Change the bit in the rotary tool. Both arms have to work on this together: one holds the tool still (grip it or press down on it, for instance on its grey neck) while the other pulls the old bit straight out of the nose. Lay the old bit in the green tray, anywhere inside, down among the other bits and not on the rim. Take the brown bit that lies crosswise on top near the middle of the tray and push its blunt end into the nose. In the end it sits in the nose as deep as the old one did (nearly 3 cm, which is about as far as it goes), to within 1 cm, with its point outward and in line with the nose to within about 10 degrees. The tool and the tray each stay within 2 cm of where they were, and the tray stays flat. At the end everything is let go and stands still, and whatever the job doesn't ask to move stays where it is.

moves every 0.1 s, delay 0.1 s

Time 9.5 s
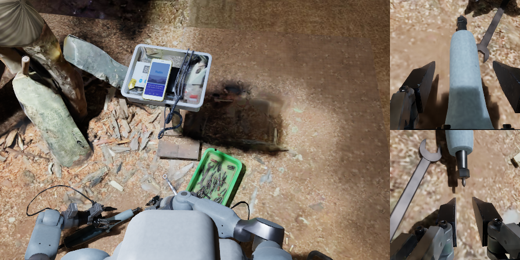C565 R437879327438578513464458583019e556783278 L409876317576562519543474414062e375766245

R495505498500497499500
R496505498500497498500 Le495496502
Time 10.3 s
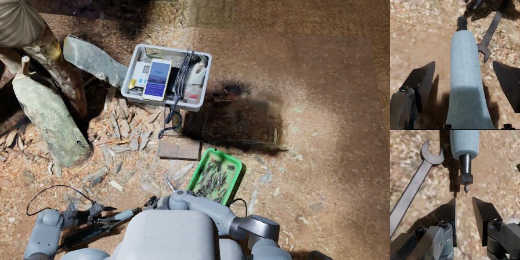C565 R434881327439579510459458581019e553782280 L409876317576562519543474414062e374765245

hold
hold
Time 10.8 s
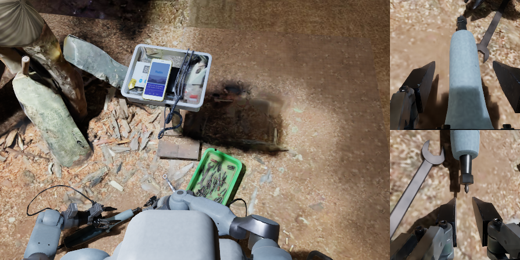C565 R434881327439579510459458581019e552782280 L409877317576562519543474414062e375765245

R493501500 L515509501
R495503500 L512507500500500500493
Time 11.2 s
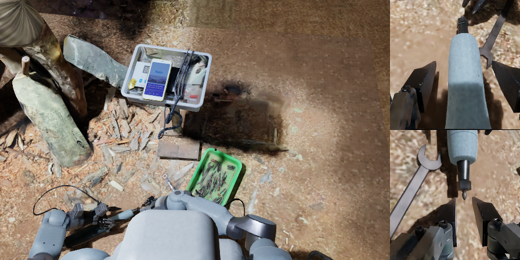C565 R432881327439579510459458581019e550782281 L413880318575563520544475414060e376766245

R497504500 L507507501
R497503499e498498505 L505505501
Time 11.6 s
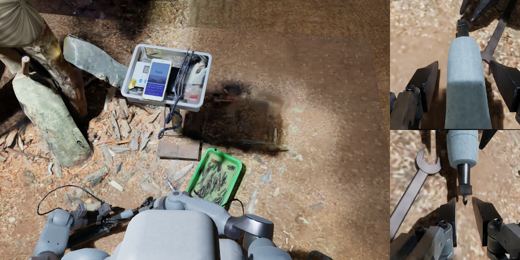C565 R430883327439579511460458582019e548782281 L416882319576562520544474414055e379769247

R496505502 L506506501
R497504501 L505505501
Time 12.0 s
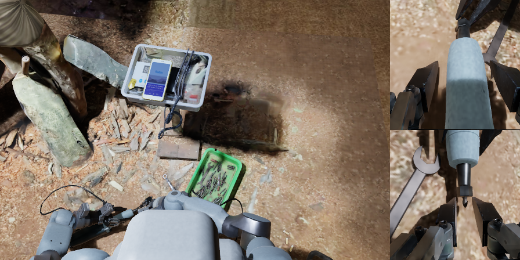C565 R429884327439579511460458581019e546782282 L418884319576562520544474414055e380770248

R499500500500501501482 L501501499499500500464
R499500501500501501482 L501501499499500500464
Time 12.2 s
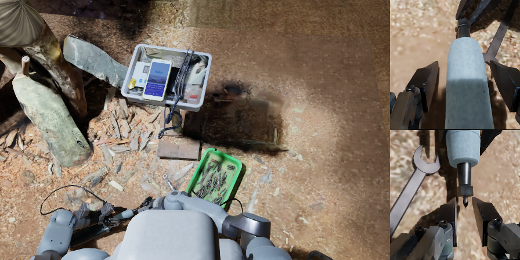C565 R429884327439579511460458581015e546782282 L418884319576562520544474414050e380770248

R500500500500501500490 L501500500500500500474
L500500500500500500482
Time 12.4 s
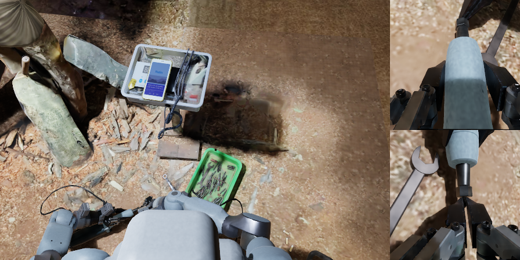C565 R429884327439578511460458581005e546782282 L418884319576562520544474414039e380770248

L500500500500499500482
L500500500500500500482
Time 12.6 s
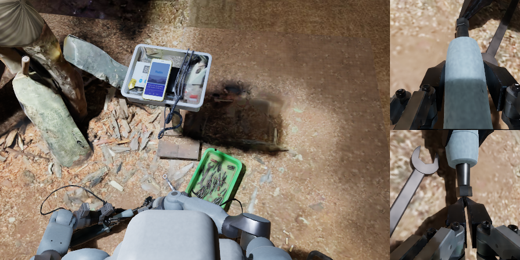C565 R429884327439579511461458582005e546782282 L418884319576562520544474414039e380770248

hold
hold
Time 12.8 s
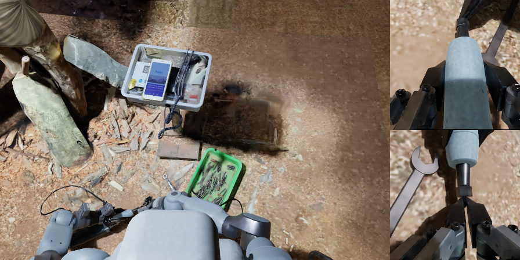C565 R429884327439579511461458582005e546782282 L418884319576562520544474414039e380770248

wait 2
R503500501
R505500502
R509501505
R512501507
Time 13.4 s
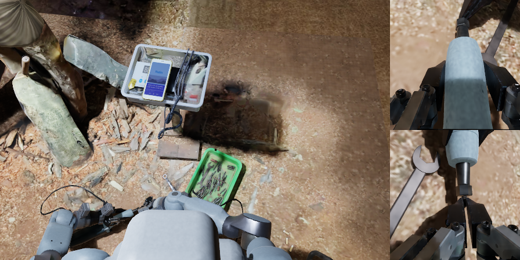C565 R430884327439578511461458582005e547782282 L419884319576562520544474414038e380770248

R514501508
R512500507
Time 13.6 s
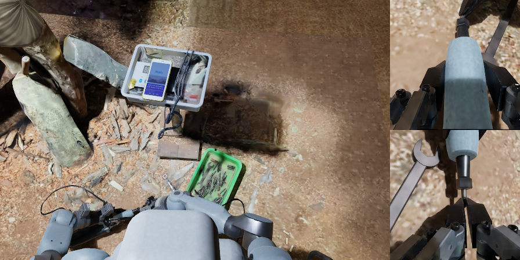C565 R432885328439578511461458582005e548782282 L419884319576562520544474414038e380770248

R510500507
R507500505e505496508
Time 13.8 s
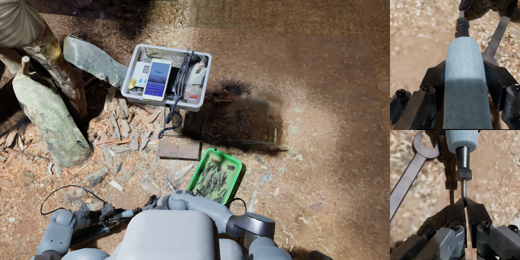C565 R433885329439578512461458582005e549782282 L419884319576562520544474414038e380770248

R506500505e505495509
R507500505
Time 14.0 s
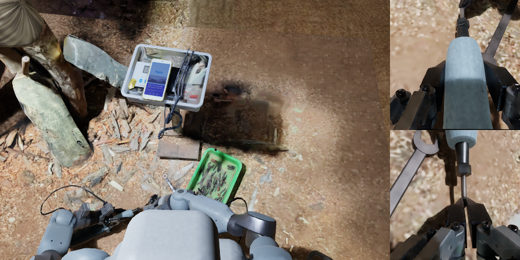C565 R435885330439578511461458582005e551781283 L419884319576562520544474414038e380770248

R508499506
R506499505
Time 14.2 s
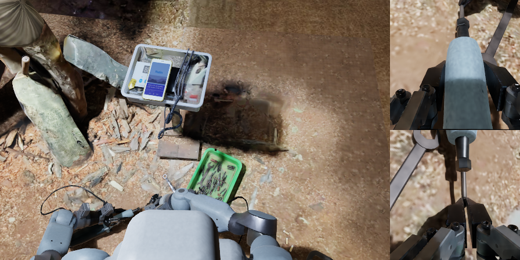C565 R436885330439579511461458582005e551781284 L419884319576562520544474414038e380770248

R502499503
R500499502
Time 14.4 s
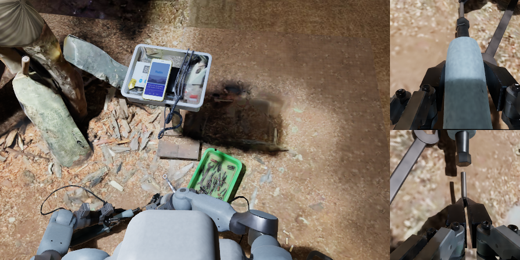C565 R437885331439579511461458582005e552780284 L419884319576562520544474414038e380770248

R500499502
R500499502
hold
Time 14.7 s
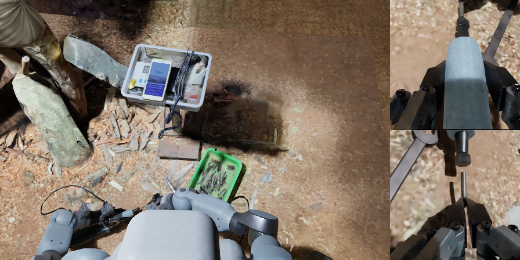C565 R437885331439579512461458582005e552780285 L419884319576562520544474414038e380770248

hold
hold
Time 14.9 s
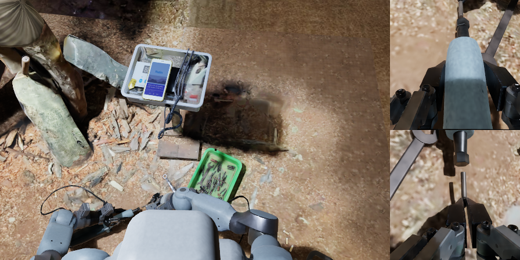C565 R437885331439578512461458582005e553780285 L419884319576562520544474414038e380770248

hold
R511481505499502500497
R522463510498504500497
R531458520496509501497
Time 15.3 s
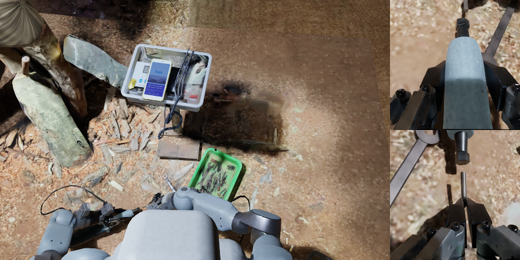C565 R441881332440579511462460583005e557779285 L419884319576562520544474414038e380770248

R532461522495512502497
R534477521495512501497
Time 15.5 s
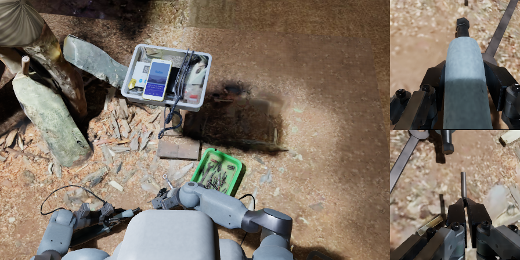C565 R447873336441579513468462587005e564778284 L419884319576562520544474414038e380770248

R533488518495510500497
R531495515495509500497
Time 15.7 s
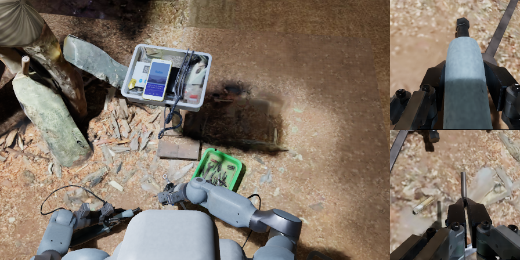C565 R453870339441579514474465590005e569777283 L419884319576562520544474414038e380770248

R532497517496510500497
R533499516495510500497
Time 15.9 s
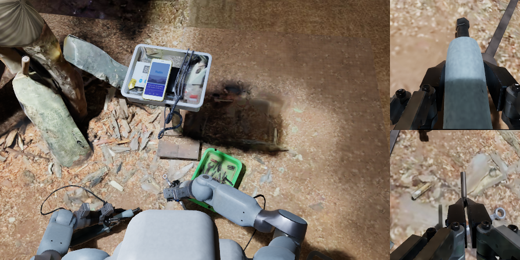C565 R461869343442580516482469593005e573775282 L419884319576562520544474414038e380770248

R533499515495510500497
R534499517496510500497
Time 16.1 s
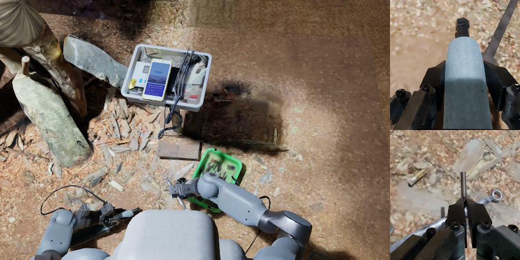C565 R466869345443581516486471595005e576775281 L419884319576562520544474414038e380770248

R534500517495510500497
R534500516495510500497
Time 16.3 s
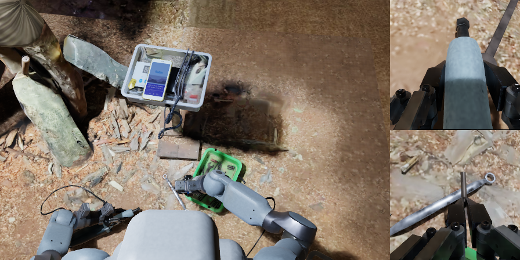C565 R474868349444581518495475597005e579774280 L419884319576562520544474414038e380770248

R535500517496510499497
R536501516495510499497
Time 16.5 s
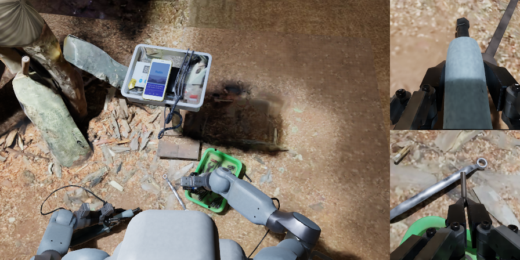C565 R480868352445582519501479598005e581773279 L419884319576562520544474414038e380770248

R534500517495510500497
R535500518495510500497
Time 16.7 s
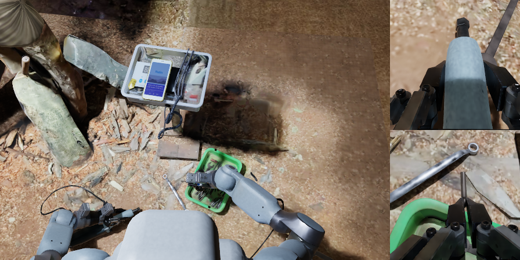C565 R485868354446582519506481598005e583772278 L419884319576562520544474414038e380770248

R536501517495510499497
R536501517495510499497
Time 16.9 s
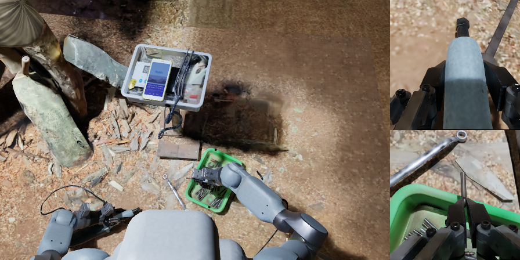C565 R494868358448583520515486598005e585771278 L419884319576562520544474414038e380770248

R535499518496510500497
R536499519496510500497
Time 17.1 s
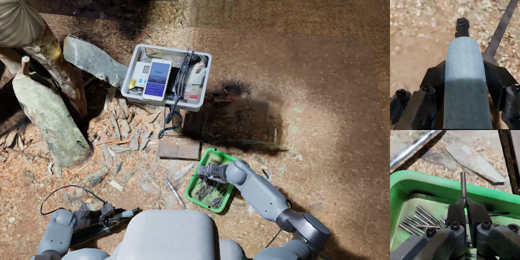C565 R500868361449584520521489597005e587770277 L419884319576562520544474414038e380770248

R536500518495510499496
R536501518495510499496
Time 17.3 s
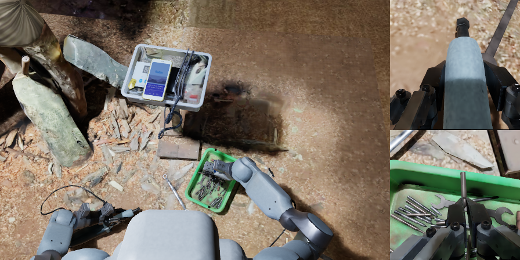C565 R505868364450584521526492596005e588769277 L419884319576562520544474414038e380770248

R536501518496510500496
R537502517496510499496
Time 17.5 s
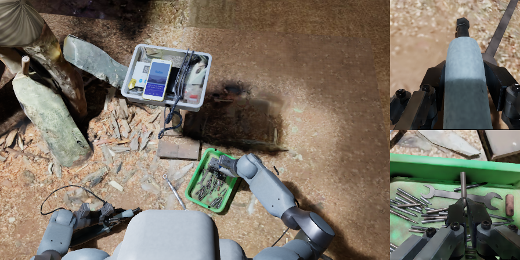C565 R513868368452585521534496594005e589768278 L419884319576562520544474414038e380770248

R535511513496508499496
R531518509498505500496
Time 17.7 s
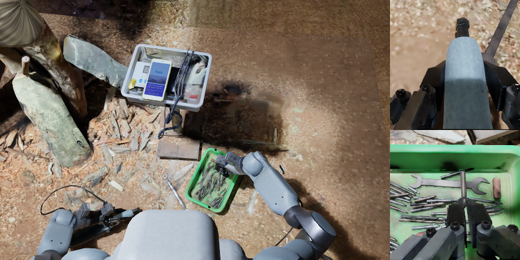C565 R520869371454586522540498592005e590768278 L419884319576562520544474414038e380770248

R528522505498504500496
R517514502498503500496
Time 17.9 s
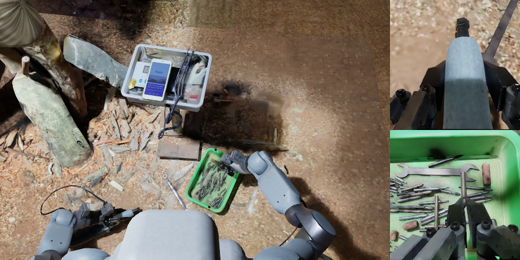C565 R526873372454586522542499591005e589768279 L419884319576562520544474414038e380770248

R509513501
R505514499
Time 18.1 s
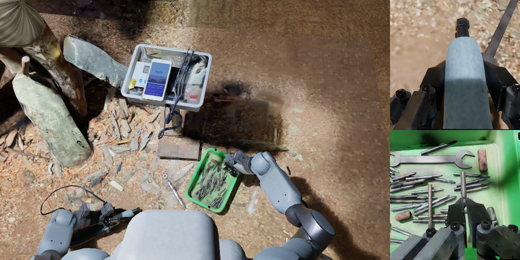C565 R529875372455587522544500590005e589768279 L419884319576562520544474414038e380770248

R507516497
R507515497
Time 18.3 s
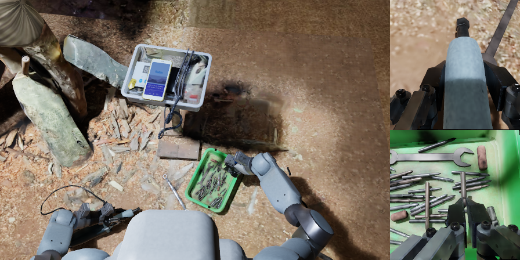C565 R530878372454586522544500590005e587768280 L419884319576562520544474414038e380770248

R505513496
R503510497
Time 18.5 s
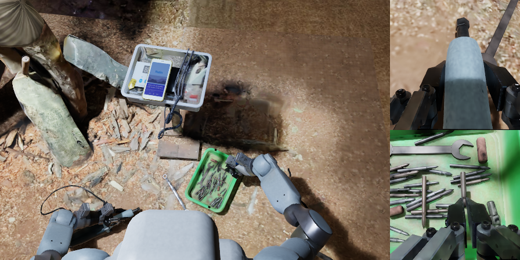C565 R531880372454586522544501590005e587769280 L419884319576562520544474414038e380770248

R503509497
R503509497
